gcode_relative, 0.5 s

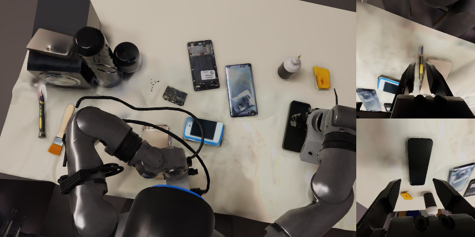R 328 -265 73, 14 1 -99, 0 100 1, 64. L 134 22 43, -14 -6 -99, -37 93 0, 21. Camera 102 9 965, 18 4 -98, 23 -97 0

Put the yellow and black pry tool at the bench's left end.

T1 G91 G1 X0.5 Y0.9 Z-0.1 A0.0 B0.0 C0.0 S64.3
T2 G91 G1 X0.3 Y-0.3 Z-20.4 A-0.1 B0.2 C-0.1 S20.0
